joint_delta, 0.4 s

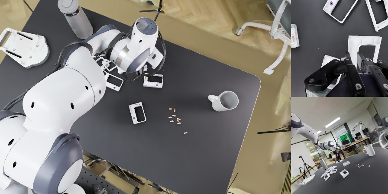R joints 8 41 -9 -93 16 126 42, 663 24 83, -10 10 -99, 78 63 -2, 21. Camera 400 -163 964, 18 9 -98, 47 -88 0

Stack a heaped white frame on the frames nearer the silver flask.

R498460456410495584551480
